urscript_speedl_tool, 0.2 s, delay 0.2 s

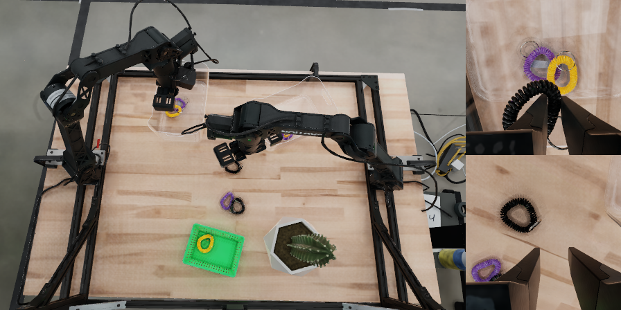R 54 862 267, 0 100 -1, 90 0 43, 21. L -183 877 469, -1 100 -2, -8 -2 -100, 9. Camera 981, 1 96 29, 100 -1 0

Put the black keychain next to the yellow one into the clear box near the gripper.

speedl(in_tool([-0.027, -0.066, 0.075, 0.09, 0.05, -0.01]), a=5) # right
rq_move(186) # right
speedl(in_tool([-0.001, 0.003, -0.001, 0.00, 0.00, 0.00]), a=5) # left
rq_move(255) # left
